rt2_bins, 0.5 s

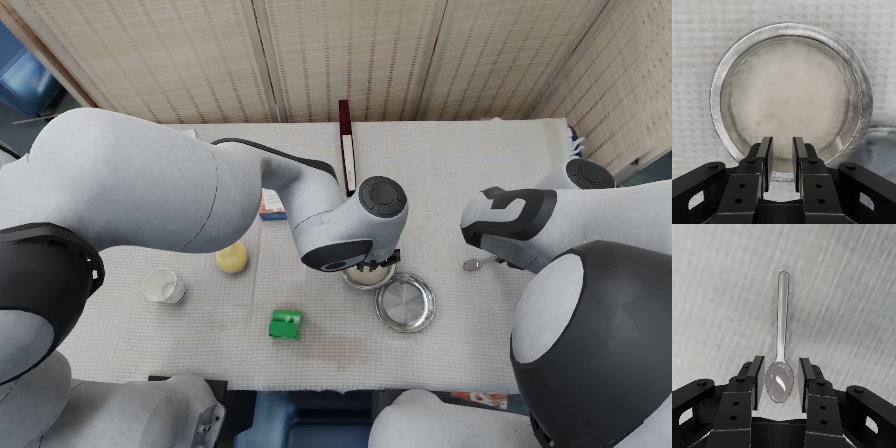R 367 -422 82, 0 0 -100, -93 -36 0, 25. L 316 -125 84, 0 1 -100, 5 -100 -1, 15. Camera 77 -85 859, 40 4 -92, 6 -100 -2

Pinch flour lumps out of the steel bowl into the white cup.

0 128 128 128 128 128 128 181 128 128 128 128 128 128 211
